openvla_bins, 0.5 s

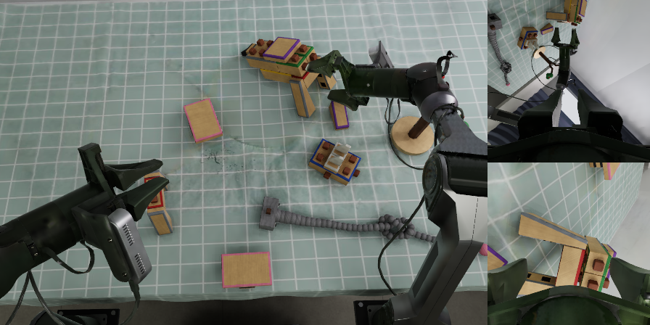R 174 -178 890, -71 -16 69, -56 -45 -69, 99. L -118 17 547, 70 -41 58, -20 -90 -39, 20. Camera 856, 0 -38 -93

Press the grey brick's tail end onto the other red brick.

132 125 132 112 118 153 255 128 128 128 128 128 128 51
